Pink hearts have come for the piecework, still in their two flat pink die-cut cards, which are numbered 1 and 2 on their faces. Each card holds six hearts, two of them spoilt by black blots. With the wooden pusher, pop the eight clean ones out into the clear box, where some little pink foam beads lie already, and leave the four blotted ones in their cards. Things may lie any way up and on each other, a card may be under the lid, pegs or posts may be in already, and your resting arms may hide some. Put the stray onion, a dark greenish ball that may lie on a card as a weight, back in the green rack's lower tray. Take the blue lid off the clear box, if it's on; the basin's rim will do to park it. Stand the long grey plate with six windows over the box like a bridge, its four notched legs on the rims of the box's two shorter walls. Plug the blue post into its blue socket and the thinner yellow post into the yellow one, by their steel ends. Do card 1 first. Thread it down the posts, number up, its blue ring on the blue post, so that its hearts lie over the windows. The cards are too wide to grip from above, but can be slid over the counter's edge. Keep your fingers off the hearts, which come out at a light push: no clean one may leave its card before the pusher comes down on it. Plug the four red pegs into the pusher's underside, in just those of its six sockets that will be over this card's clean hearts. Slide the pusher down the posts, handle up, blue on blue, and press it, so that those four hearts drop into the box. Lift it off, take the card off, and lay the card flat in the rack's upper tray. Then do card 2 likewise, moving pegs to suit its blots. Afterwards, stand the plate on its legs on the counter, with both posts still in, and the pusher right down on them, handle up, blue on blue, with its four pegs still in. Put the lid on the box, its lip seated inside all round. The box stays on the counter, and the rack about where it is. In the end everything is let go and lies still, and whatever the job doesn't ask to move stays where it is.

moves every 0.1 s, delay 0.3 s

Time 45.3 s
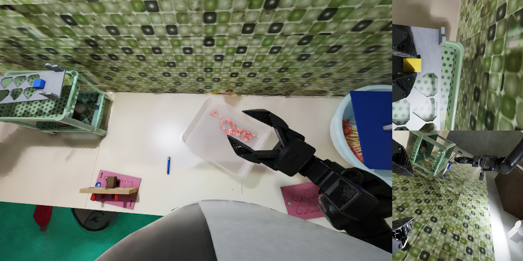C575 R518582278413482547549451572061e603576175 L343589310497591542600500507021e379512214

L508497501501501498490e500500496
L531491500505505491490e501500485
L562485496508509483490e502501471
L586480489511512477490e504506460
L604474484513514471490e506515455
L611470479513515469490e509523456
L606467478513515470490e510528462
L588468480512513475490e510527471
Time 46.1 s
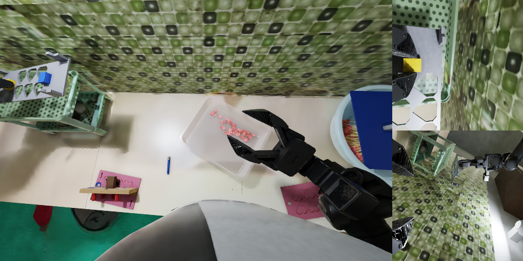C575 R518582278413482547549451572061e603576175 L378581307534578553594467488021e381515203

L555478487508508484490e507519482
L522491494503503493490e503508493
L505497499
hold
hold
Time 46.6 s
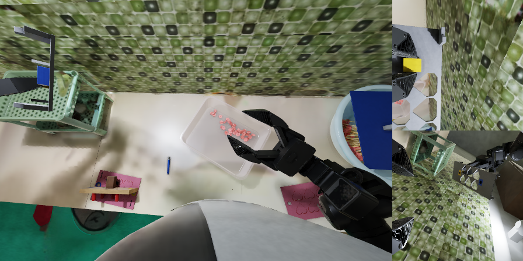C575 R518582278413482547549451572061e603576175 L414568300568550554572441465021e384524189

hold
L504502501e500501501
L513510502500502499490e499504503
L527520503499504497490e498507507
L540528503498505496490e497510510
L553533500498506495490e497513511
